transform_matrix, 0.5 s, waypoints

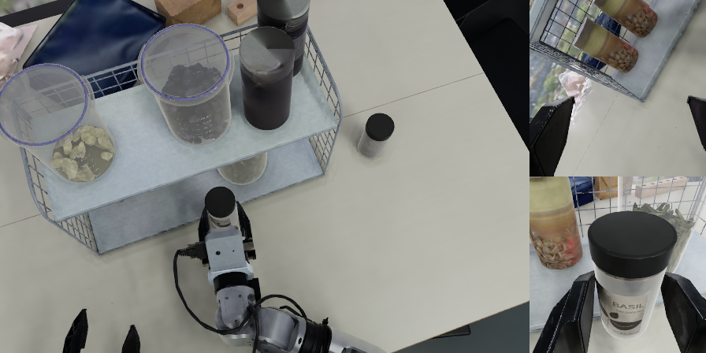R 358 -5 85, 96 -17 -23, -18 -98 0, 43. L 245 189 116, 92 -31 -23, -36 -48 -80, 79. Camera 128 7 846, 32 -11 -94, -32 -95 0
right matrix: 0.222 -0.175 0.959 0.358 -0.039 -0.984 -0.171 -0.005 0.974 0.000 -0.226 0.085; gripper: 0.043
left matrix: -0.138 -0.358 0.923 0.245 -0.819 -0.483 -0.310 0.189 0.557 -0.799 -0.227 0.116; gripper: 0.079

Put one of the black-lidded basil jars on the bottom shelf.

right matrix: 0.224 -0.237 0.945 0.375 -0.037 -0.971 -0.235 -0.001 0.974 0.018 -0.226 0.081; gripper: 0.031
left matrix: -0.143 -0.359 0.922 0.245 -0.819 -0.480 -0.314 0.188 0.556 -0.800 -0.225 0.116; gripper: 0.080
